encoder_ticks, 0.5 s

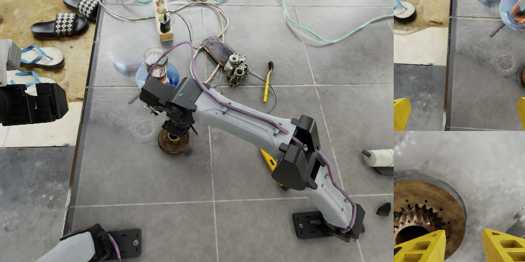R joints 55 144 134 -71 11 -1, 325 89 52, 24 2 -97, 79 -58 18, 32. L joints 13 77 99 -83 7 11, 275 366 306, 48 0 -88, 2 -100 1, 94. Camera 53 90 685, 36 -7 -93, -9 -100 4
2672,3685,3568,1241,2169,2042,32,2199,2924,3172,1098,2123,2168,94

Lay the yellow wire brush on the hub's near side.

2671,3657,3569,1232,2162,2047,26,2199,2924,3172,1098,2123,2168,94
